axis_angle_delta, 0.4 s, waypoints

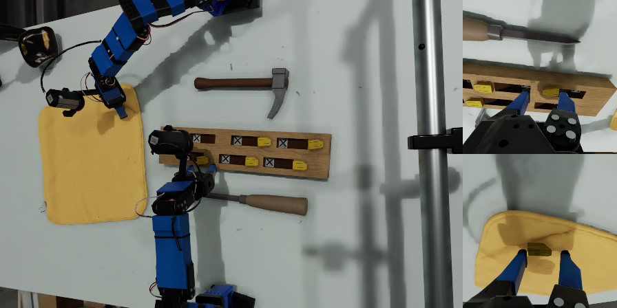R 292 -108 36, 44 30 -84, -58 82 -1, 37. L 42 31 74, 4 -32 -95, 99 10 0, 41. Camera -273 -21 699, 38 2 -93, -92 -3 -38

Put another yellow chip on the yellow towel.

right position: 0.0 0.0 0.0; rotation: 0.56 -0.83 -0.01 0.8; gripper: 3.8
left position: 1.5 -1.5 -1.4; rotation: 0.74 0.10 0.67 2.4; gripper: 4.1
